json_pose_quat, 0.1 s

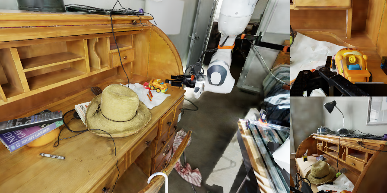R 497 -411 96, 97 -21 -14, -21 -98 -2, 79. Camera 385 461 439, 24 -84 -48, -95 -31 6
{"arm": {"position": [0.497, -0.411, 0.096], "rotation": [0.064, 0.751, -0.087, 0.652], "gripper": 0.079}}

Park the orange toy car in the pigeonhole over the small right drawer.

{"arm": {"position": [0.486, -0.408, 0.081], "rotation": [0.063, 0.753, -0.069, 0.652], "gripper": 0.083}}
